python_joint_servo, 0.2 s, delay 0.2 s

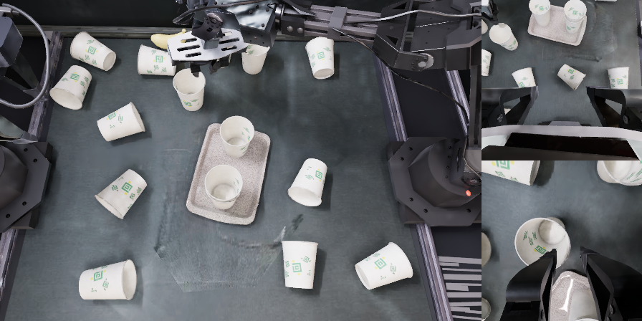R joints -21 33 -22 -8 65 55, 229 43 110, 22 18 -96, 31 -94 -10, 25. L joints 6 -50 35 -1 76 7, 14 272 279, 0 -48 -88, -100 -2 1, 63. Camera -244 0 711, 40 -5 -92, -2 -100 5
right.servo_j([-0.366, 0.579, -0.380, -0.145, 1.139, 0.965])
right.gripper.move(0.025)
left.servo_j([0.107, -0.866, 0.613, -0.016, 1.331, 0.119])
left.gripper.move(0.063)

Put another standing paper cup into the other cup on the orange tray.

right.servo_j([-0.369, 0.597, -0.352, -0.142, 1.101, 0.967])
right.gripper.move(0.026)
